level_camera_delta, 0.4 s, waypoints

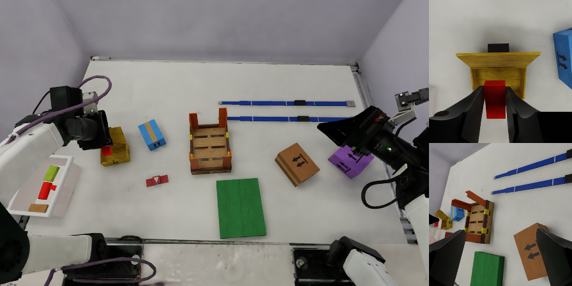R 295 490 286, -45 29 84, 74 65 17, 91. L -345 623 321, -8 88 46, 98 -2 22, 24. Camera 706, -1 89 45, 100 1 0

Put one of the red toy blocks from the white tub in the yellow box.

R500500500500500500501 L497507506504499504492
